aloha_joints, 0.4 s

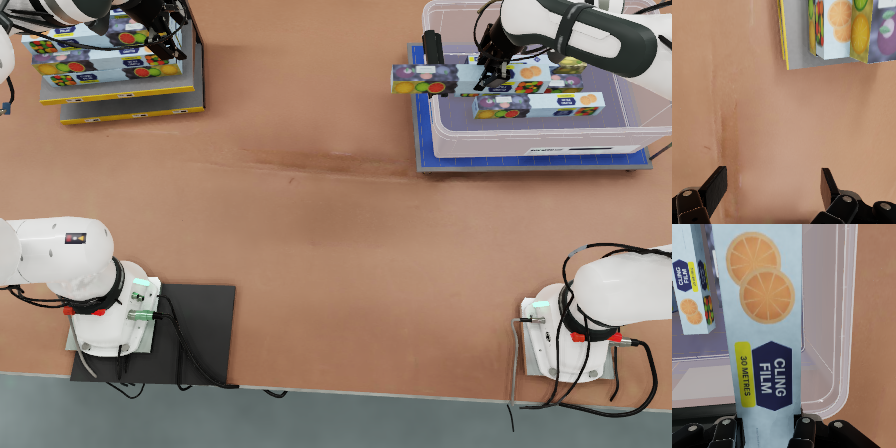R joints 12 -8 12 -127 16 120 103, 444 -274 291, -7 19 -98, -100 -5 6, 37. L joints 6 -17 -20 -134 -25 126 -92, 483 357 321, 13 -29 -95, 99 7 12, 80. Camera -196 -1 1142, 33 1 -94, 5 -100 0
[0.108, -0.295, -0.343, -2.336, -0.441, 2.206, -1.599, 0.90, 0.201, -0.145, 0.211, -2.225, 0.280, 2.102, 1.805, 0.42]

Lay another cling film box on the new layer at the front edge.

[0.085, -0.248, -0.438, -2.255, -0.385, 2.184, -1.761, 0.89, 0.243, -0.072, 0.273, -2.152, 0.284, 2.172, 1.909, 0.00]
